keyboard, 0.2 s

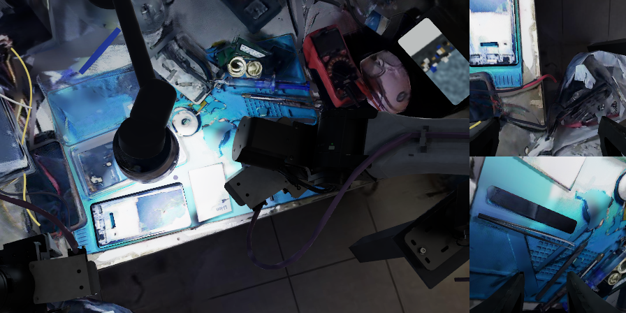R 59 774 185, -23 95 23, -62 -32 71, 31. L -252 740 -5, 23 97 6, 22 1 -98, 71. Camera 875, 0 97 23, 100 0 0

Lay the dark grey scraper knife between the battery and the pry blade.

R> d1 w2 k5 e18 j4 L> x1
